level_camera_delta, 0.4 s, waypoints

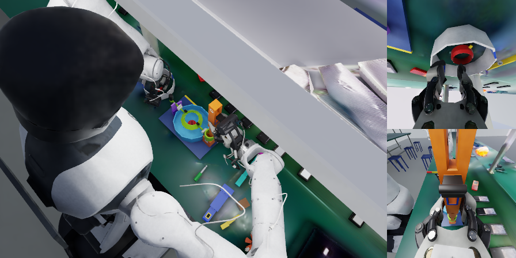R 73 860 354, -63 19 75, 76 -1 65, 35. L -149 1069 625, 8 96 25, -95 0 31, 27. Camera 1131, 0 94 35, 100 0 0

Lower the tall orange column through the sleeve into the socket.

R496498506503495503465 L500500500500500500499
